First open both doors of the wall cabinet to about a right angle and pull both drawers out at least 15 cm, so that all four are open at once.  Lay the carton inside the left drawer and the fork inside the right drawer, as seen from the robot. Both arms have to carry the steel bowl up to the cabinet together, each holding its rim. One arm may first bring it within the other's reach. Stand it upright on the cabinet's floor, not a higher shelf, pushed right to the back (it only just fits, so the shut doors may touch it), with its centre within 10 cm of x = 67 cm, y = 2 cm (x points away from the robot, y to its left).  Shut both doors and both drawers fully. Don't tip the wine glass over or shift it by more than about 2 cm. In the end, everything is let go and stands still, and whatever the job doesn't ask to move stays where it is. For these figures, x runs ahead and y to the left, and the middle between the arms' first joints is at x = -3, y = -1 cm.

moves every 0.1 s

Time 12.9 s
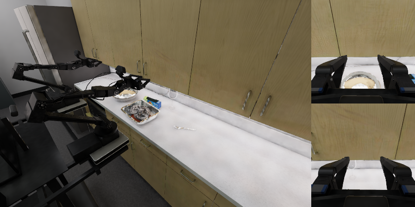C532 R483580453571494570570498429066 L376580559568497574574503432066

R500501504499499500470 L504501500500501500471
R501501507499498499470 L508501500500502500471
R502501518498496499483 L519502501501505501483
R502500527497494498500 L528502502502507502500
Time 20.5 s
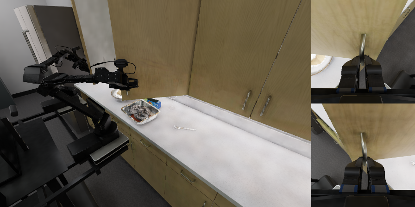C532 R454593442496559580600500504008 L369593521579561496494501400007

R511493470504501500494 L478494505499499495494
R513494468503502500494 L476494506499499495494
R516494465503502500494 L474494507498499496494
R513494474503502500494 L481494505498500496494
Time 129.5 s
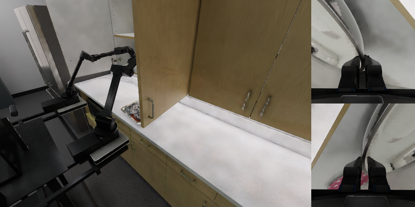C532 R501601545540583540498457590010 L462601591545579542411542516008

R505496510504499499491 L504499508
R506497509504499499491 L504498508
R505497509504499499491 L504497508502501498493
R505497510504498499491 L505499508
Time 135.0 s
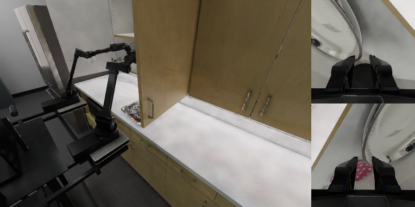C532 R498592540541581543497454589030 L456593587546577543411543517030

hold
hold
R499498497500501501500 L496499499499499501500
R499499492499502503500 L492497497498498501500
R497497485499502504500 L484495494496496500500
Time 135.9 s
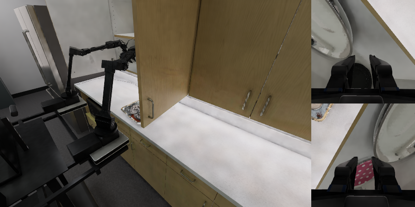C532 R493589529534586539508456590030 L445589582542583538410543505030

R498494460498508510500 L458494490490490501500
R497494460498507510500 L459495488490490501500
R496495460497507510500 L460495487490491500500
R495497461497508510477 L460496487490491500476
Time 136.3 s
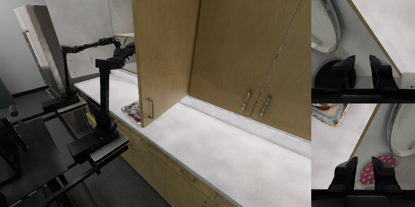C532 R489585515527590535520459589024 L431586577538587533410543490024

R494497461498508510477 L460497488490491501476
R493498462498507510488 L461498486490491501488
R494499462498507510500 L462499485490491501500
R494501462498508510500 L462500486491490501500
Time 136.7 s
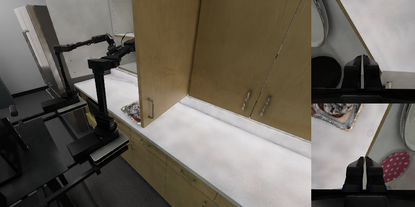C532 R485582502520592533532462587004 L418583571535590528412541476002

R493501462498508510500 L462501486491490501500
R492501463498508509500 L464501485491490500500
R492502463498508509500 L464501485490491501500
R492503464498508510500 L464502485490491501500
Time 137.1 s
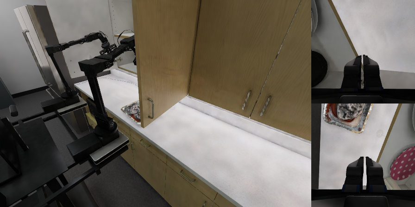C532 R480579488514594532543466583004 L405580565533592523416539463002

R492504464498508510500 L465503485490490501500
R492505465497508510500 L465503485491490501500
R491505465497508510500 L466504484491490501500
R490506466498508510500 L467504484491490501500
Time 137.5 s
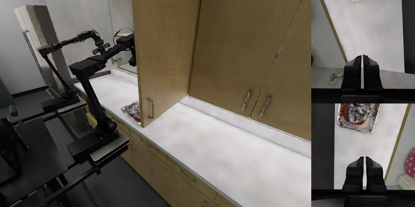C532 R475578475507595531554470579004 L392578559531593519421536451002

R491506466498509509500 L467505484490490501500
R490507467498508509500 L468506483490491501500
R490506468498508510500 L468506483491490501500
R490507469498509510500 L470505484491490501500
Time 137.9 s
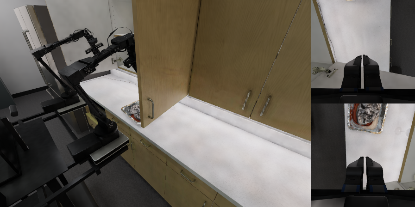C532 R469577462502595531563474573004 L380577552530594515428532439002

R490508468497509510500 L470506484491490502500
R490508469497508510500 L470507484491490502500
R490508470497508510500 L471507484491490501500
R491508471498509509500 L472508484490490501500
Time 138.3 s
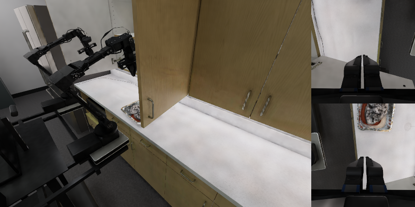C532 R464576450498595531572480566004 L368576546529595511435528429002

R490509471498509510500 L472507484490490502500
R491510472498510510500 L473507484490489502500
R491510472497510510500 L473508484490489502500
R491510473497510510500 L474508484491489502500
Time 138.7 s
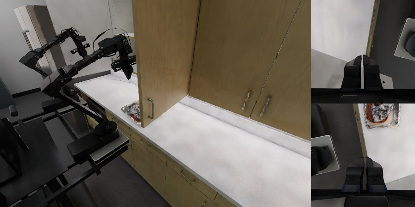C532 R458577439495594532581484557004 L357576539527596508445523420002

R491510474498510510500 L474508484491489502500
R491510474498511510500 L475508484490489502500
R491510474498511511500 L476509485490488502500
R492511474498512511500 L476508485490488501500
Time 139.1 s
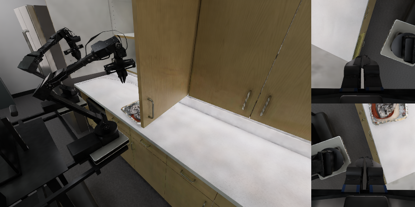C532 R452578429494594533589490545004 L347577532525597507457517411002

R493511475499512511500 L476508485490488501500
R495511475499514511500 L476508485490486502500
R495511475499515511500 L476508485491485502500
R498511476500516511500 L476509486491483502500
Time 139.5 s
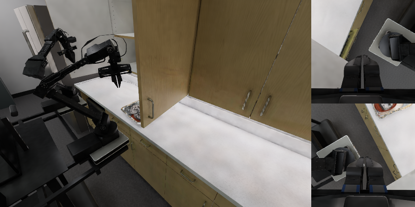C532 R448580419494594534596496528004 L338578524522597506474512404002

R501511477501516511500 L474509487491481502500
R505509477503516511500 L475509490491480501500
R507508477504516511500 L475508492491479500500
R511507476507517510500 L476507496491480498500
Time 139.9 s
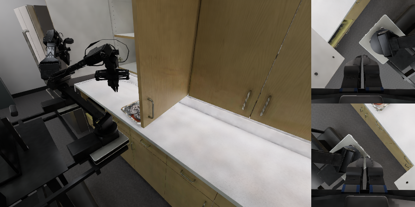C532 R447582412495593537600502508004 L330579520516598507498508400002

R514506475509517510500 L476507499492480496500
R518505471512518509500 L474506504493481493500
R520505468514517507500 L471506509495481490500
R522504465515516505500 L466505515498483485500
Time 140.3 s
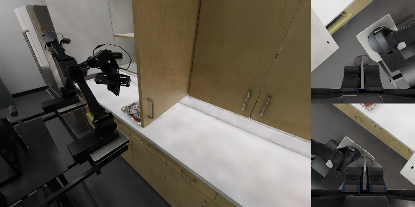C532 R451583403501589546599506487004 L322580520518598509521505402002

R523504463517514504500 L462504518501484482500
R524503463518511502500 L460501522504487480500
R526501462517509500500 L460498525506491480500
R520500471513506500500 L470499519505495485500
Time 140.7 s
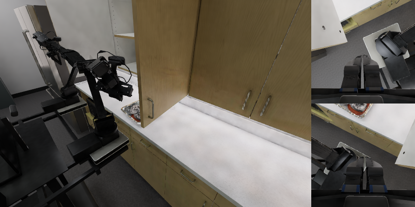C532 R458584392508580559596510474004 L311580527533593517537504407002

R521500473514505499500 L473498523506498485500
R525501471515504498500 L472495529507499483500
R523501473514504498500 L474496526505499484500
R527502473514503498500 L478496529505500483500
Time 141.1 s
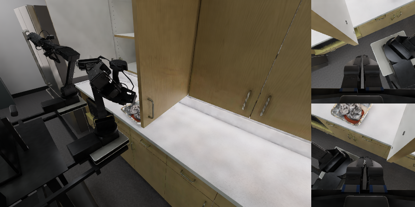C532 R464583385513572569595511471004 L304578536546585524539505408002

R532501472516503497500 L481495535505502482500
R527502476514502498500 L485497529504503485500
R529500478514502498500 L492497530503504485500
R535499479516502497500 L494495534503504484500
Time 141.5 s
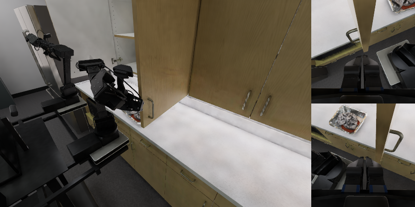C532 R473583378518561577594511469004 L302576546559576526538502408002

R529500483513501498500 L495496528502504487500
R532498487513500497500 L499496529502505487500
R538494489515499496500 L502494532503505485500
R530497491512499497500 L501497524502504488500
